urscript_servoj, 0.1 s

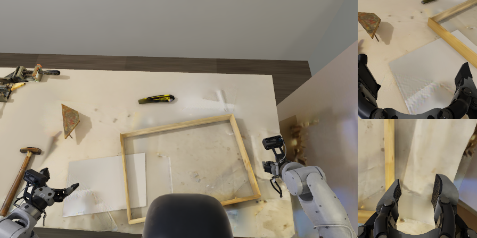R joints -57 -18 72 -116 -17 15 70, 457 -337 93, 54 15 -83, 28 -96 1, 51. L joints 96 -74 -148 -117 16 -50 -72, 352 449 148, 88 -36 -30, -37 -93 2, 121. Camera 70 -4 1114, 49 3 -87, 4 -100 -1
servoj([-1.0013, -0.3117, 1.2575, -2.0169, -0.3046, 0.2569, 1.2228]) # right
rq_move(148) # right
servoj([1.6792, -1.2840, -2.5763, -2.0467, 0.2724, -0.8721, -1.2587]) # left
rq_move(0) # left

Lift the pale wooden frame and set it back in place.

servoj([-0.7700, -0.5170, 1.0878, -1.9217, -0.4468, 0.2990, 1.3839]) # right
rq_move(149) # right
